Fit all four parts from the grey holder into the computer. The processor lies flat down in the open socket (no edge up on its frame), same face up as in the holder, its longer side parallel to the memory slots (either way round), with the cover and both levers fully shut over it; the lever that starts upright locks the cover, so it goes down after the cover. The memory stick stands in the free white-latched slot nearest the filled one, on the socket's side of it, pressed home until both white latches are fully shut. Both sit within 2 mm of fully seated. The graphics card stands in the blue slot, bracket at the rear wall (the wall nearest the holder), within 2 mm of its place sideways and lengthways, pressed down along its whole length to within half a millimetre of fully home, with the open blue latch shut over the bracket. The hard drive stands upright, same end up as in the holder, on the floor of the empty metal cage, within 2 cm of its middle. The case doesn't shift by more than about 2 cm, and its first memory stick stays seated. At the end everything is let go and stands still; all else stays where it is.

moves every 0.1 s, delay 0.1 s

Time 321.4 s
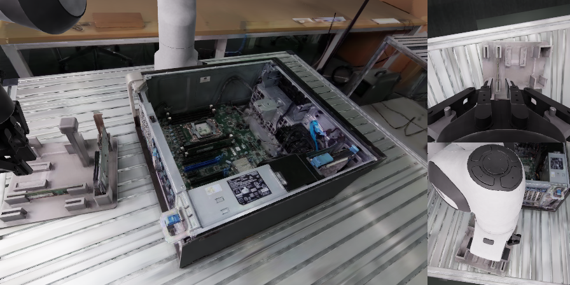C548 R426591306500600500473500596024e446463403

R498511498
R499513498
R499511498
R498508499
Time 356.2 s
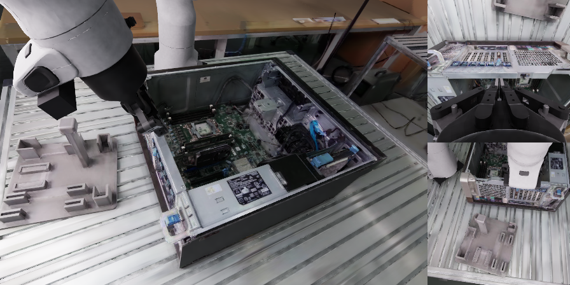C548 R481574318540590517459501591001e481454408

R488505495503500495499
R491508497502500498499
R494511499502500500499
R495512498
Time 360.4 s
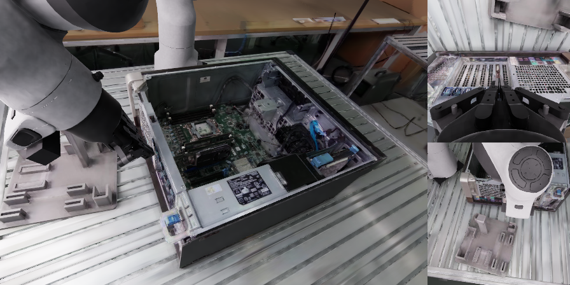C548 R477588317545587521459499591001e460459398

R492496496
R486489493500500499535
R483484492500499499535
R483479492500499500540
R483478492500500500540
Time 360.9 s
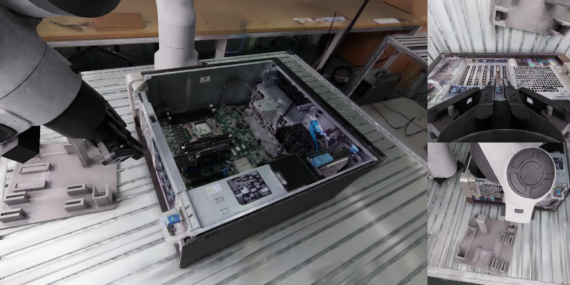C548 R472583314546587521458500591022e459459398

R489486496500500500540
R495496498500500500540
R500502500500500500540
R500502499500500500536
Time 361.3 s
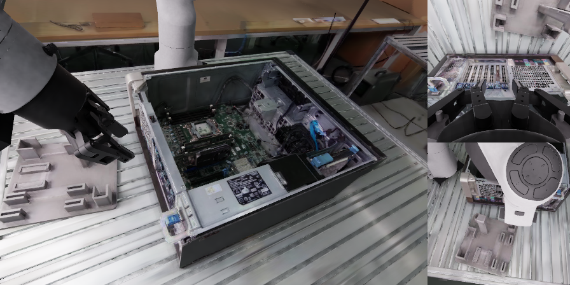C548 R469579313545587521458500591054e460459399

R498500498500500500527
R498500499500500500518
R498500499500500500509
hold
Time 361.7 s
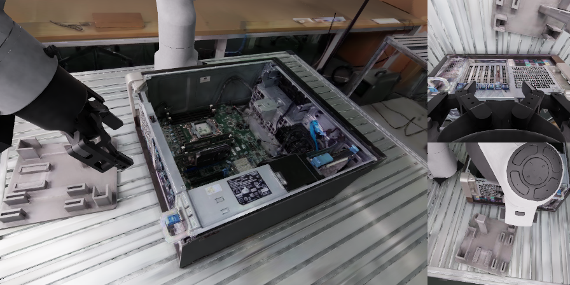C548 R469579313545587521458500591085e459459399

hold
hold
hold
hold
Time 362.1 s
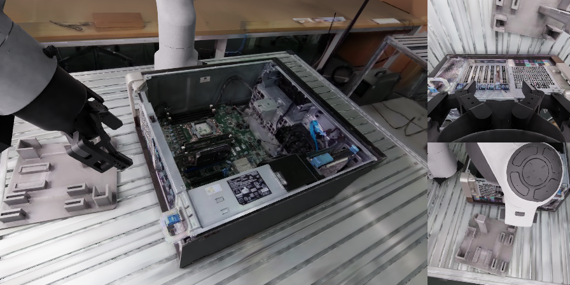C548 R469579313545587521458500591085e459459399

hold
hold
hold
hold
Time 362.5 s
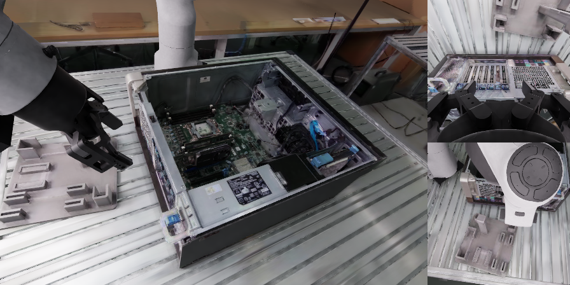C548 R469579313545587521458500591085e459459399

hold
hold
hold
hold
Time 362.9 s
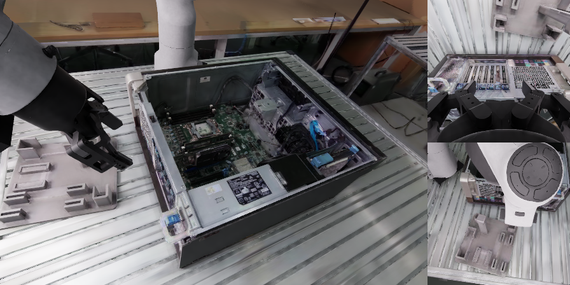C548 R469579313545587521458500591085e459459399

done
